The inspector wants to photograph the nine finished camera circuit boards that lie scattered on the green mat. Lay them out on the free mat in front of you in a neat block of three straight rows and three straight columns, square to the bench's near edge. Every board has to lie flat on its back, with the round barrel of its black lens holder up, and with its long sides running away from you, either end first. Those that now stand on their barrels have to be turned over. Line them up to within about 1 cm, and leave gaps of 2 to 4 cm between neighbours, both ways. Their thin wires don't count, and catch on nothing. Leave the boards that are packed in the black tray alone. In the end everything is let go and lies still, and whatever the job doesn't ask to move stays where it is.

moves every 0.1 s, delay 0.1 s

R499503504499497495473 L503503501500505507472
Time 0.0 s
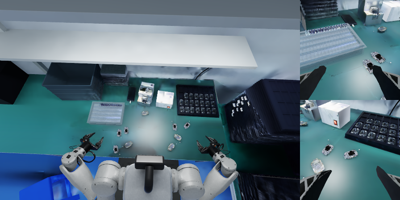C563 R600761300472558576594499535082e564743196 L403761307536557574591498458083e432743202

R497507507498493490473 L506506503500509514473
R495507509498491488485e522485489 L508507504500511516485e484484484
R496508509498491488500e525481486 L509508503500512515500e479479481
R494510506496490488500 L509510500498513515500
R495509507497491488500 L509509501499512516500
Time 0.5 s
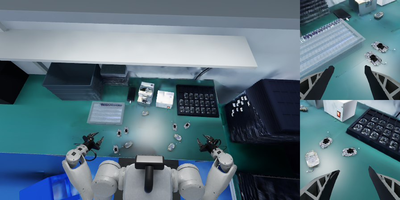C563 R599765304474567570586482549055e573738194 L406764308533566568579521442056e425737198

R495507509498491489500 L509507503500513515500e481483491
R495508508497490489500e525485499 L509508503499513514500e478481492
R496508509497490489500e527483500 L508509501498514515500
R495509507496490490500 L509508502499514514500
R495509508497490490500 L509507503499514514500
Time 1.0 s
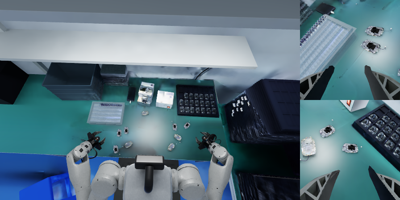C563 R597768308477574563572470562055e582733195 L410768310529573561558538427056e417731196

R496508508497489490500 L509507503499515514500
R496508508497489490500 L509507503499515513500e479486504
R497508509497489490500 L509508503499515512500e478486505
R496508509497489491500 L509508502498516513500
R497508510497489491500 L509507503498515513500
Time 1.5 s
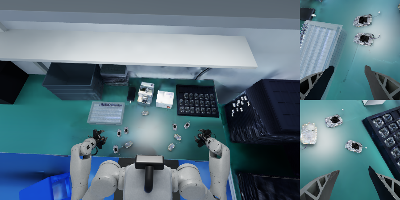C563 R595773312480582554552462577055e593728200 L413772311525581553526547416056e408726198

R497508510497489491500e523485516 L509507503498516512500
R497507509496489491500e523484517 L509507503498516511500
R497508508496488491500 L508507503498516511500
R497508509496488492500 L509507503498517511500
R497508508496488492500 L508507504498517510500
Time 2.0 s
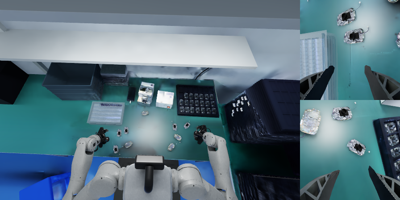C563 R594776317483588545529461588055e603721209 L417776312521588543491546412056e398721205

R497508509496488492500 L508507504498517510500
R497508509496488492500 L507508504497517510500
R498508509496488492500 L508507504497517510500
R497508509496488493500 L507507504497517510500
R498507509496488493500 L507507503497518509500
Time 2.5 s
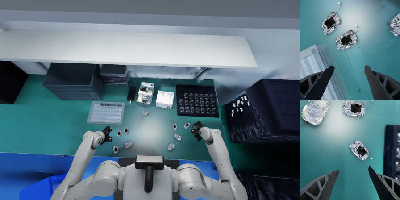C563 R592781322488594533500467594055e612714222 L422781314516593533454536419056e388714217

R498507510496487493500 L506507503497518509500
R497507510496487494500 L506507504497518508500
R498507510496488494500 L507507505496518508500
R498507510495488494500 L506506505496518508500
R496506511495487495500 L506505506497518507500
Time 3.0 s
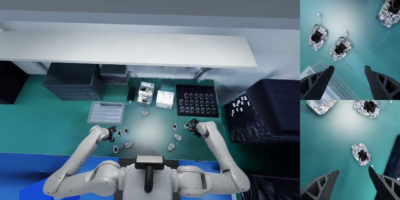C563 R591785325492597523477475594055e615710234 L425785314512597523428524434056e382706230

R496505512496488496500 L505505506497517507500
R498502509498493498500e498501514 L502501506498511505500
R498503507498494498500e500498514 L502499508499509503500
R500504506497491497500 L504502507498512503500
R497505506497492497500 L506503506498511503500
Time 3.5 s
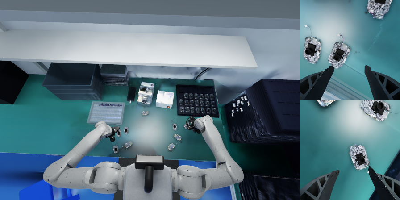C563 R590787329494599515459483590055e613714243 L427788315507599514412513454056e380703242

R498504507497493498500 L507502507499509502500
R497504506497493498500e498498515 L506502505499510502500
R499503506498494498500e500494514 L505503504498509502500e503506511
R500502505498494498500 L505503504498508502500e502502512
R499502505498495499500 L503501504499507502500
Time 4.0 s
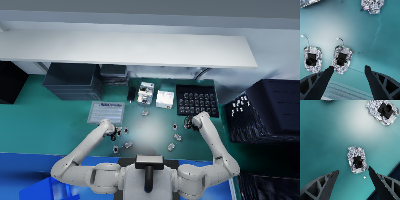C563 R589789332496599510447490584055e611715250 L430790316504600509405507470056e383711246

R498503504498495499500 L503501504499507501500
R500503504498495498500e500494510 L503502502498506501500
R499503503498496499500e501491510 L503502502498506501500
R500501503498496499500 L504502503499506501500e500496511
R500501504499496499500 L504502503499505501500e499493511
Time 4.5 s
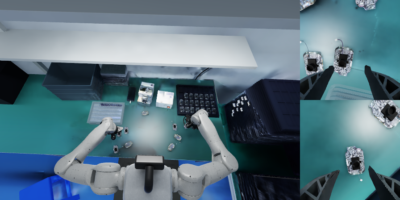C563 R588791334498600505439495579055e610715255 L432791317503600504402504483056e385713251

R499502504499496499500 L500500503499505502500
R500503503498496499500e499494510 L501500503499506501500
R499503503498496499500e500492511 L503502502498506501500
R500501503498496499500 L503503502498506501500e501496511
R499501504498496499500 L504502502499506500500e499492512
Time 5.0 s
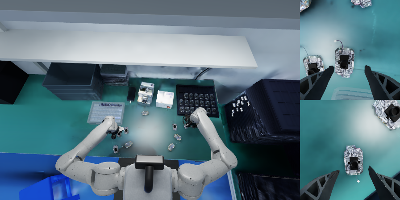C563 R588792335499600502433498574055e609713259 L432792317501600501400501492056e385713254

R499502503498496499500 L500500504499506502500
R499502502499497499500e500493507 L500500504499504501500
Re502492505 L503500502
Le498494503
Le498494503
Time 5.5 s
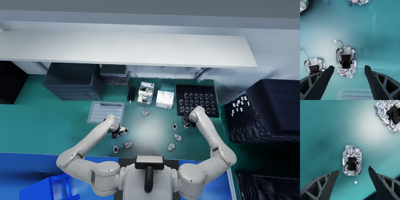C563 R587793336500600500429500571055e609712261 L433793318500600499400500499056e386712257

L498499501
hold
hold
hold
hold
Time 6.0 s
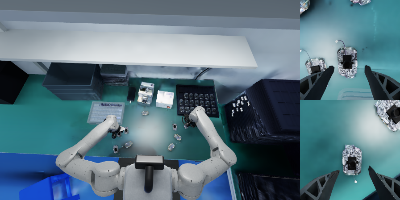C563 R587793336500600500429500571055e609712262 L433793318500600499400500499056e385711258

hold
hold
hold
R500505499500498500500 L501504501500498500500
R499510497500496501500 L501508501501496501500
R500513496499497500500 L502511500
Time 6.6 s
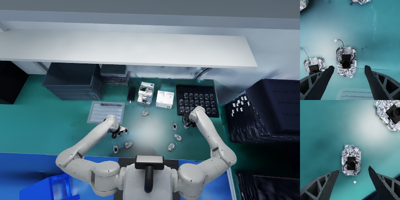C563 R587794336499600501428499570055e609712262 L432793319499600500400499497056e385711258

R501513497 L502512498
R499512499e500497503 L501512499e500497505
R499512498e500496503 L501511498e500496506
R501508499 L498506501
R501506500 L499505501
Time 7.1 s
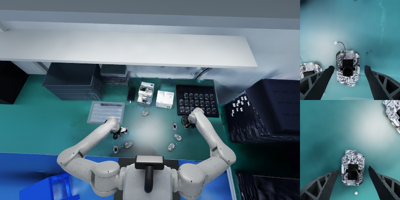C563 R587800335500600500427500568055e608712262 L433799318499600500400499496056e386711259

R500503500500500500472 L500504500499500500472
R500502500500500500472 L502502499499500499472
R500501499500499500485 L501501500500501499484
R500501499500499500492 L501500500500501500492
R499501499500500500492 L500500499500500500492
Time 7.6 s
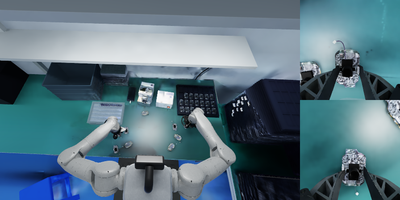C563 R587800336499600500427500569036e608712262 L433800319500600500400500496036e386712260

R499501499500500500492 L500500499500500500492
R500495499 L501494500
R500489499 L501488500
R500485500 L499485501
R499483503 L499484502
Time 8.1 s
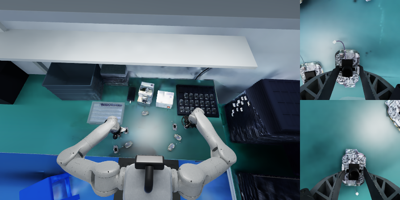C563 R587798334500600499427500568036e609711262 L433797318500600500400500496036e386710260

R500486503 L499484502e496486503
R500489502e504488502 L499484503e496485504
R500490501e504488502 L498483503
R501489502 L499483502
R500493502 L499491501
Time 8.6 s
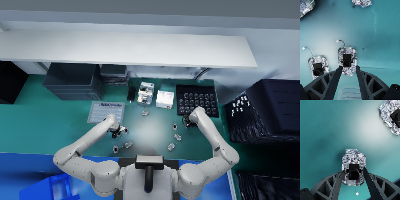C563 R587793335499600500427500568036e610708262 L433790318500600500400500496028e384705260

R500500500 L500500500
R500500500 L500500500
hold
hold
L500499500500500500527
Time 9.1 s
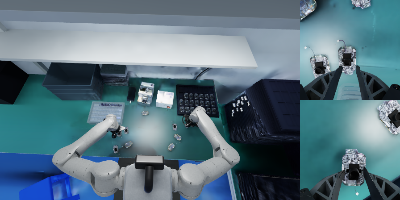C563 R587792335499600500427500568036e611707262 L433789318500600500400500496028e384705260

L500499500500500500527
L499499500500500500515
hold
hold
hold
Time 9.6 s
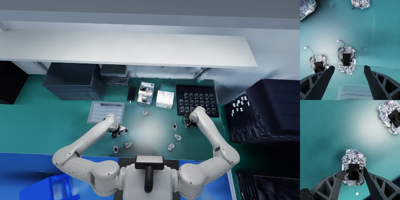C563 R587792335499600500427500568036e611707262 L433789318500600500400500496054e384704260

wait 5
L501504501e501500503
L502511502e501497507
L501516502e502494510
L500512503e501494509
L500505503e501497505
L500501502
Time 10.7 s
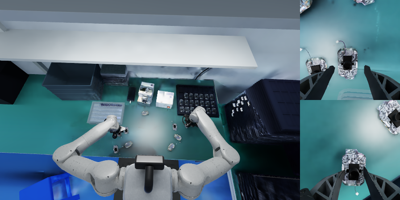C563 R587792335499600500427500568036e610707262 L434793319500600500400500496054e384702263

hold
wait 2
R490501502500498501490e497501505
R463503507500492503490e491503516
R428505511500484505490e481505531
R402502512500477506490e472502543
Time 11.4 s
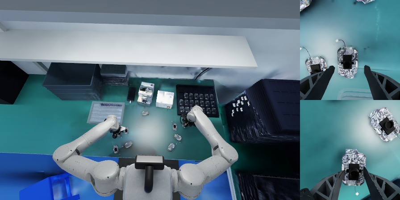C563 R573793338496600500420497560036e606707269 L434793319500600500400500496054e384702263

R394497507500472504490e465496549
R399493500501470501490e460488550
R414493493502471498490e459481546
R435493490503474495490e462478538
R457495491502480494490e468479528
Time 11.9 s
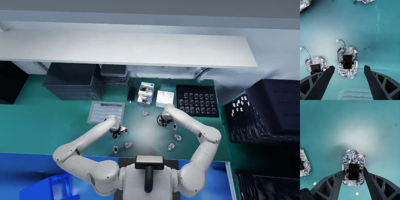C563 R526791338497600499401497514036e590703290 L434793319500600500400500496054e384702263

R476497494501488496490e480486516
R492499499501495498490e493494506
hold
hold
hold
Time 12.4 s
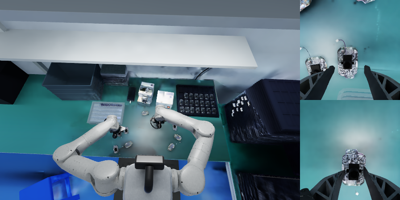C563 R520790336501600500400501504036e583699296 L434793319500600500400500496054e384702263

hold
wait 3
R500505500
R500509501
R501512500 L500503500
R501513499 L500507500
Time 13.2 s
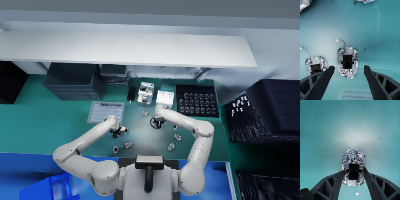C563 R519792337500600501400500503036e582700296 L434794319500600500400500496054e384702263

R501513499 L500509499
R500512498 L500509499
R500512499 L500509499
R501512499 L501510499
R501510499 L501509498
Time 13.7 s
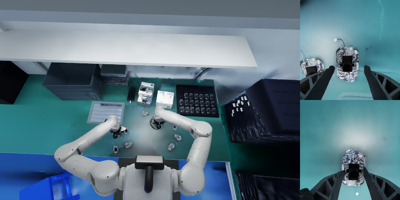C563 R520798337500600501400500503036e581702296 L434798319500600501400500496054e385704264

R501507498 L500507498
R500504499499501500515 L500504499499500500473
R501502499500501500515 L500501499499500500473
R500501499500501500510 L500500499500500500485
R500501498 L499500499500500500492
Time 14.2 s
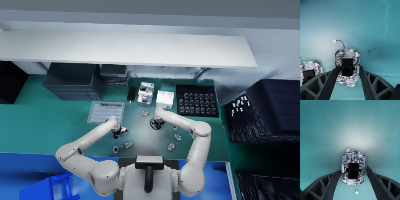C563 R520800337500600501400500504048e580703296 L434800319500600500400500495036e385705264

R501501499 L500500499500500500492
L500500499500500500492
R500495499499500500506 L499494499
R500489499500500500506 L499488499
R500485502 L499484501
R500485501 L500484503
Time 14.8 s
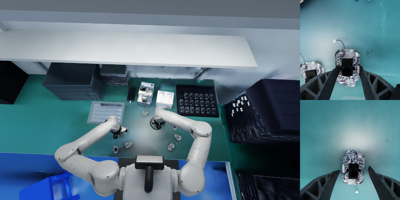C563 R520798336500600500400501504054e581702296 L434797318500600499400500495036e385704264

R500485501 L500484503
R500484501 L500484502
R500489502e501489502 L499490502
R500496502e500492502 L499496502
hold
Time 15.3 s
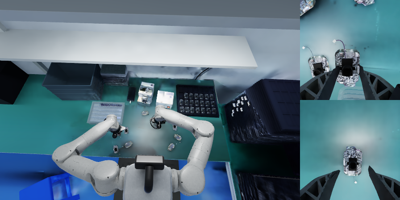C563 R520792337500600500400500504054e583698296 L434792319500600500400500495036e384702263

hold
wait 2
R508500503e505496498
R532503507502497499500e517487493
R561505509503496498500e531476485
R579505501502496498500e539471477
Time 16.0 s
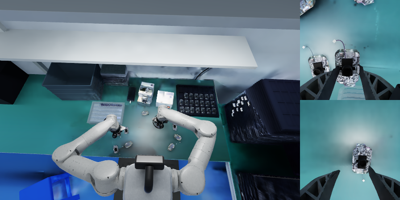C563 R528793338500600502400500501054e586695294 L434791319500600500400500495036e384701263

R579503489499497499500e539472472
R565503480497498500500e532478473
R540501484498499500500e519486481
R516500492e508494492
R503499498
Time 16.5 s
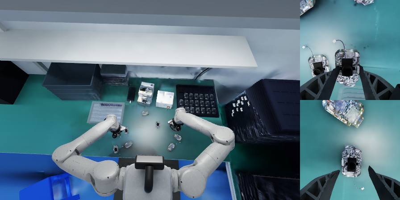C563 R558794332500600500400500497054e601684283 L434791319500600500400500495036e384701263

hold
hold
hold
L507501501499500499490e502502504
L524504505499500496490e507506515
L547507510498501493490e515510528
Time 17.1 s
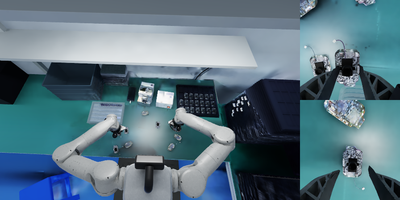C563 R558794332500600500400500497054e601684283 L437792319502600499400502495036e387702268

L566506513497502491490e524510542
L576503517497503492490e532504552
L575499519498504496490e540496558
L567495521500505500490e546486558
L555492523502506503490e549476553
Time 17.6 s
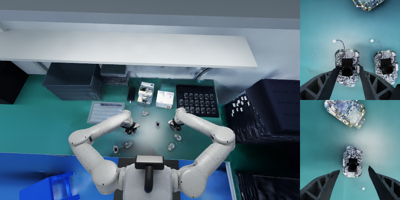C563 R558794332500600500400500497054e601684283 L469794325512599493401512498036e399703286

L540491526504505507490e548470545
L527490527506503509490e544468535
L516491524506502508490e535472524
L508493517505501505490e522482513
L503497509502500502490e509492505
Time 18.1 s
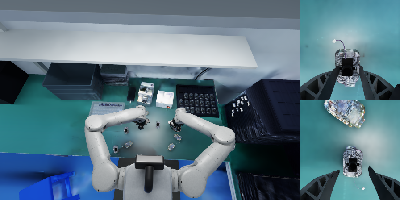C563 R558794332500600500400500497054e601684283 L485790335501600499400501503036e420691304

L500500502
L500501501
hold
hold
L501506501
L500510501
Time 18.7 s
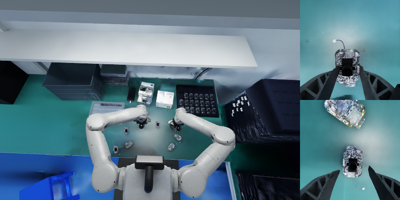C563 R558794332500600500400500497054e601684283 L485790337500600500400500503036e422689305

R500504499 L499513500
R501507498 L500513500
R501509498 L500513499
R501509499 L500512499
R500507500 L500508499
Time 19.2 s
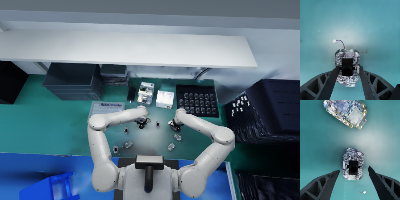C563 R558797332500600501400500496054e601685283 L485796337500600500400500503036e423692306

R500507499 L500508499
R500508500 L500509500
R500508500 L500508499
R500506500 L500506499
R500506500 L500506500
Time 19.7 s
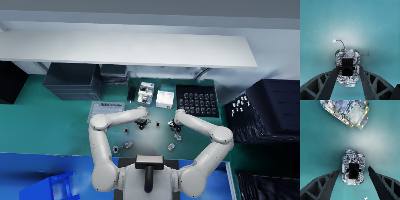C563 R558800332500600500400500496054e601686284 L485799337500600499400500503036e424694306

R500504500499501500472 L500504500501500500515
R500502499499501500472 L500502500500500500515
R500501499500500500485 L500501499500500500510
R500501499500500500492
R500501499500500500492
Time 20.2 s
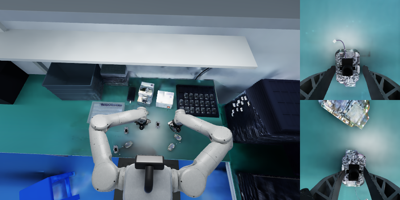C563 R558800332500600500400500497036e600686284 L485799337500600500400500503049e424694306

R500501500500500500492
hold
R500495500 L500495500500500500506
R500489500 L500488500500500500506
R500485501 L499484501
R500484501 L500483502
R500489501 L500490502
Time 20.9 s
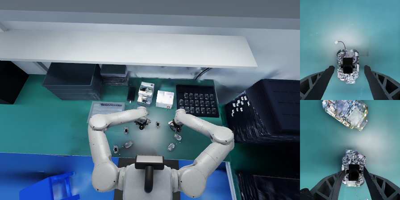C563 R558797331500600500400500497036e601685283 L485796336500600500400500503055e423693306

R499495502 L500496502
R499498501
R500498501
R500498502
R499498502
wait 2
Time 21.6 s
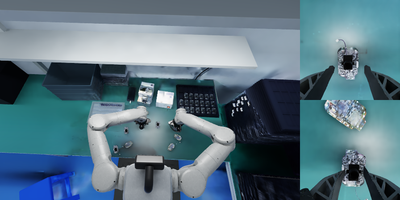C563 R558795331500600500400500497036e602684283 L485794337500600500400500503055e420690304

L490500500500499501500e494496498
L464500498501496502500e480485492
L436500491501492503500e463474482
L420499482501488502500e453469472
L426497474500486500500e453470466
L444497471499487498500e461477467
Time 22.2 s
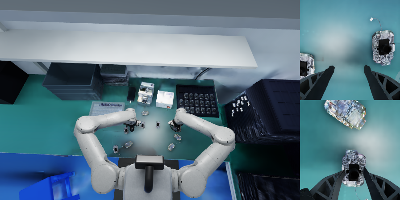C563 R558795331500600500400500497036e602684283 L460794331498600500400498491055e409682298

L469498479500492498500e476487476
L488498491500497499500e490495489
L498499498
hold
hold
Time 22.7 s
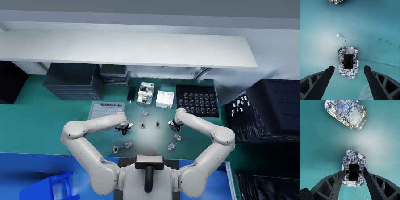C563 R558795332500600500400500497036e601684284 L449793324500600500402500481055e399677290

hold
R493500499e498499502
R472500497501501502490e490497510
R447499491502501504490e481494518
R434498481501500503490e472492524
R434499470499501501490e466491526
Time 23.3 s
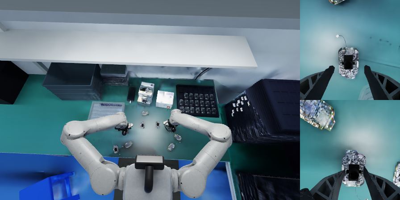C563 R540794329496600502400496500036e594682289 L449793324500600500402500481055e399677290

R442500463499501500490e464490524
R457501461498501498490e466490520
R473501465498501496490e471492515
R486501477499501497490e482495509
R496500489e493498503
